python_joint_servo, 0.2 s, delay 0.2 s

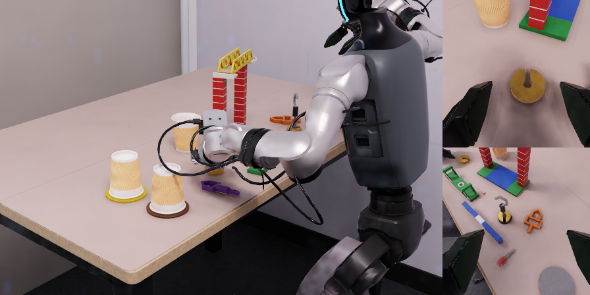R joints 3 -81 -40 11 37 28 89, 229 -294 208, 48 65 -59, 80 -60 -1, 82. L joints 1 62 5 -14 -37 23 -41, 269 173 39, 57 -63 -53, -74 -67 0, 68. Camera -489 1169 564, 55 -75 -37, -80 -60 1
right.servo_j([0.054, -1.415, -0.703, 0.192, 0.646, 0.493, 1.555])
right.gripper.move(0.082)
left.servo_j([0.017, 1.079, 0.081, -0.239, -0.647, 0.402, -0.707])
left.gripper.move(0.068)

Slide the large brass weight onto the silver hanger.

left.servo_j([-0.054, 1.019, -0.021, -0.160, -0.581, 0.353, -0.711])
left.gripper.move(0.069)
